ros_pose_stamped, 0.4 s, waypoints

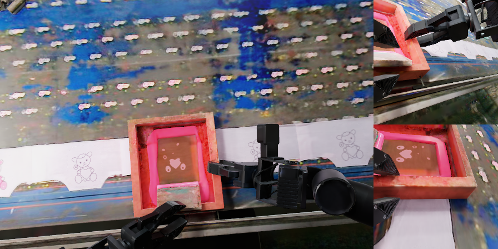R 280 -51 34, 27 52 -81, 0 -84 -54, 36. L 165 58 81, 36 -77 -53, -81 2 -58, 44. Camera 218 37 994, 19 -2 -98, -11 -99 0
right_pose: {position: {x: 0.2800, y: -0.0510, z: 0.0341}, orientation: {x: -0.950, y: 0.041, z: -0.131, w: 0.281}}
right_gripper: {position: 0.0360}
left_pose: {position: {x: 0.1655, y: 0.0578, z: 0.0810}, orientation: {x: 0.514, y: -0.707, z: 0.478, w: 0.091}}
left_gripper: {position: 0.0441}

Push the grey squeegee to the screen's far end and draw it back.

right_pose: {position: {x: 0.2779, y: -0.0502, z: 0.0331}, orientation: {x: -0.950, y: 0.041, z: -0.128, w: 0.281}}
right_gripper: {position: 0.0306}
left_pose: {position: {x: 0.1790, y: 0.0578, z: 0.0771}, orientation: {x: 0.515, y: -0.706, z: 0.479, w: 0.090}}
left_gripper: {position: 0.0452}
